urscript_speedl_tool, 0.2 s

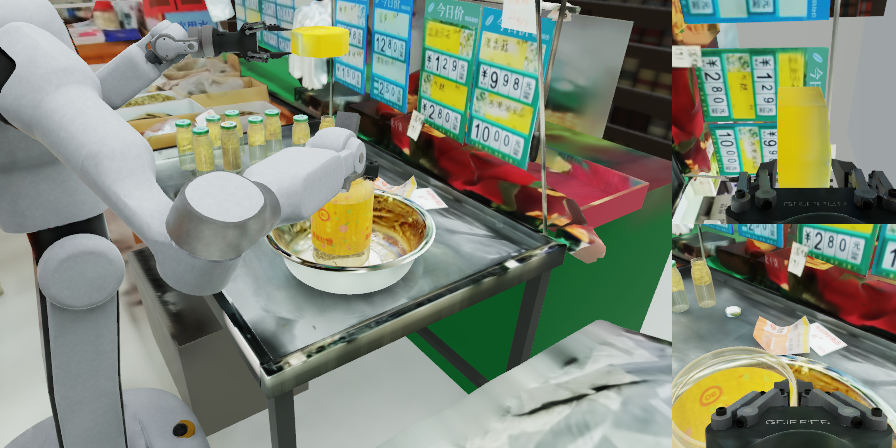R 69 470 1052, 26 50 83, 96 0 -30, 7. L -120 233 1344, 100 0 6, 0 -100 0, 54. Camera 702, 0 49 87, 100 0 0

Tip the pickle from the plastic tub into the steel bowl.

speedl(in_tool([0.074, 0.003, -0.045, 0.00, 0.00, 0.00]), a=5) # right
rq_move(255) # right
speedl(in_tool([0.000, 0.000, 0.000, 0.00, 0.00, 0.00]), a=5) # left
rq_move(147) # left
